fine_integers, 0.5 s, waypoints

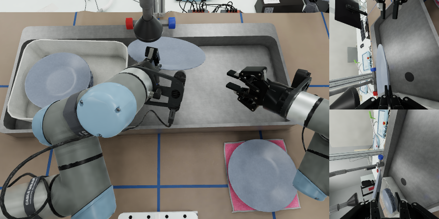R 488 -220 258, 63 66 -41, -43 -15 -89, 41. L 509 -5 295, 68 -24 -69, -68 15 -72, 4. Camera 193 -13 801, 35 -2 -94, -2 -100 2
48843,-21991,25806,-17796,9389,-3487,4053,50858,-543,29521,-15580,20253,-9123,375

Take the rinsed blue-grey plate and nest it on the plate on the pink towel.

50230,-20632,25289,-17802,9383,-3493,4042,50622,-6269,25191,-13072,19542,-12969,0
